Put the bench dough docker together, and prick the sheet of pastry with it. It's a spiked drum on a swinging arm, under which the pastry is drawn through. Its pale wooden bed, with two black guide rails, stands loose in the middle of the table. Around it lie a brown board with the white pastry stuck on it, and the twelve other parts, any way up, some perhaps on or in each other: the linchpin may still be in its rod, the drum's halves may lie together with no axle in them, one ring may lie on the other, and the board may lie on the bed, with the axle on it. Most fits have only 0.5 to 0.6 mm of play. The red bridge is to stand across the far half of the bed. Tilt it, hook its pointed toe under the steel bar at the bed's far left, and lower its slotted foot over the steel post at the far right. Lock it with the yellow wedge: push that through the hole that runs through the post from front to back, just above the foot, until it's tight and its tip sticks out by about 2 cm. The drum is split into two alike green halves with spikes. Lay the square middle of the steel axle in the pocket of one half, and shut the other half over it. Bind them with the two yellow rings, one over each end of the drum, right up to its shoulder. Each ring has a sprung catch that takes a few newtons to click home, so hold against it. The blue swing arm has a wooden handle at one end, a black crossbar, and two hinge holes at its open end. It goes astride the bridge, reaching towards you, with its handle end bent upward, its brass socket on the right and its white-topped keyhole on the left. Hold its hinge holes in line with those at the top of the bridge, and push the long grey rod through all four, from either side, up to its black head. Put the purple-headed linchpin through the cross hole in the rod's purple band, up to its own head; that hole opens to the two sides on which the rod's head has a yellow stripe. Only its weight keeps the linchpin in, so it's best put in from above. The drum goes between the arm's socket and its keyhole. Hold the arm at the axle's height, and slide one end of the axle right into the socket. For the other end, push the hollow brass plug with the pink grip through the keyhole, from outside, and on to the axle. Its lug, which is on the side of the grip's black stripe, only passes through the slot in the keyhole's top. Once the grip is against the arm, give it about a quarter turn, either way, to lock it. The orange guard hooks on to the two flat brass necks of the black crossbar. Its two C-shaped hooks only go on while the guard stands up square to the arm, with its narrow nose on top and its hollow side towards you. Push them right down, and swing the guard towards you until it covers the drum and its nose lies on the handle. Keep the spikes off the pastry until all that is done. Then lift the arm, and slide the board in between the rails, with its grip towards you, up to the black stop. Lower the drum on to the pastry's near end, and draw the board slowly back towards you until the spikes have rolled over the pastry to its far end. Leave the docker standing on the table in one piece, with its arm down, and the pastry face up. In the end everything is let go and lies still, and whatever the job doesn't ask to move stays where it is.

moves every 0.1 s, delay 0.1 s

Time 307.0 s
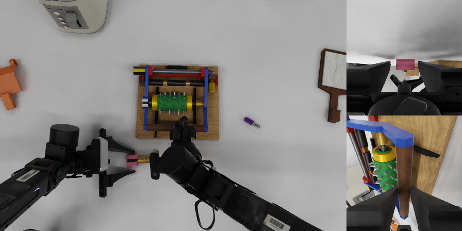C576 R503675289477565572495573432019 L476687264586551504494501600049

L499501502
L499501501
hold
hold
L500501501500500500460
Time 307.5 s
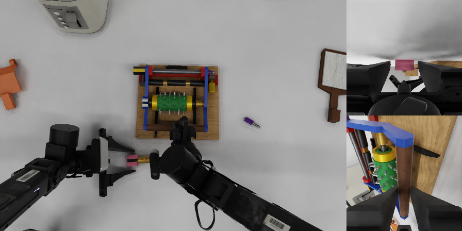C576 R503675289477565572495573432019 L476687265585552505494501600049

L500501501500500500460
L499501500500500500465
L499501500500500501471
L499501500500500501471
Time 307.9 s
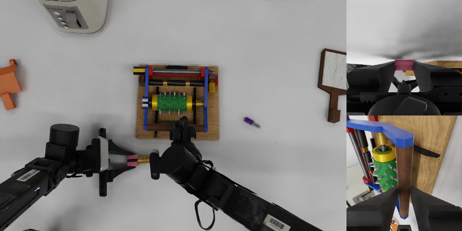C576 R503675289477565572495573432019 L476687265586551505494501600030

L499501500500500501471
hold
hold
hold
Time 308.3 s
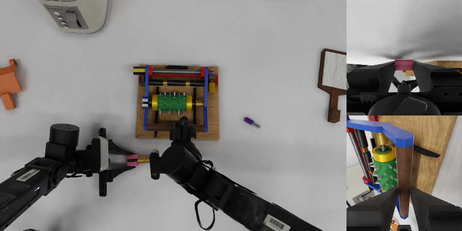C576 R503675289477565572495573432019 L476687265585552505494501600030

hold
L500496500
L500491500
L501481501
L503470501501501497490
